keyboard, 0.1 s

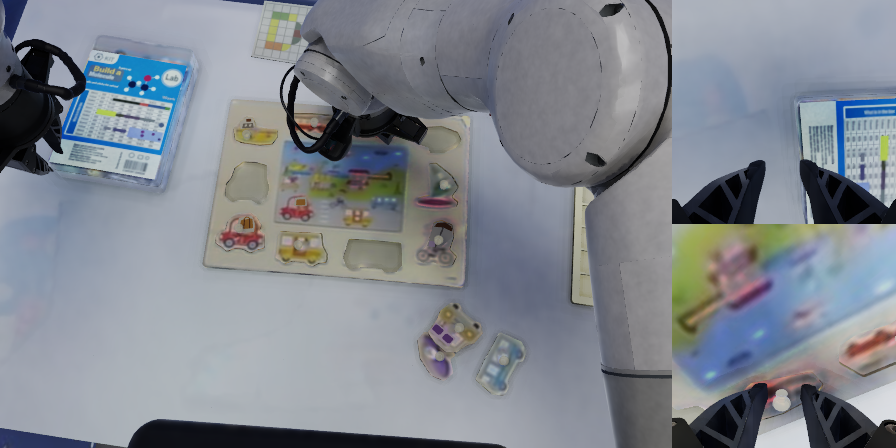R 52 774 408, 12 98 18, -83 0 56, 24. L -315 690 322, 0 100 0, 25 0 97, 24. Camera 794, 0 94 33, 100 0 0

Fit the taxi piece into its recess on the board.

R> r3 x1 L> x1
